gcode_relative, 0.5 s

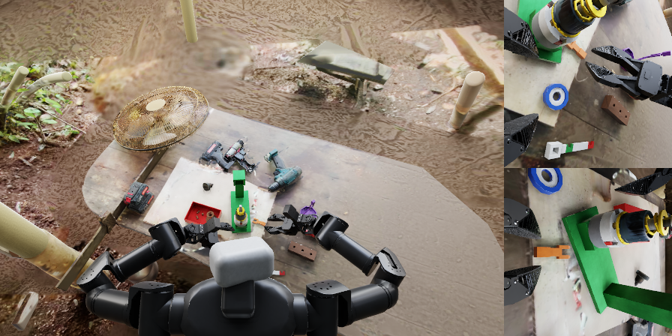R 442 -118 26, 30 71 -64, 93 -38 1, 36. L 348 31 73, 14 -76 -64, -99 -17 -2, 74. Camera -123 -17 1357, 55 -2 -83, 0 -100 2

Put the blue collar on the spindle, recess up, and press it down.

T1 G91 G1 X0.0 Y0.0 Z0.0 A0.0 B0.0 C0.0 S35.6
T2 G91 G1 X-8.5 Y-48.2 Z-39.0 A-0.2 B-0.1 C0.5 S75.3
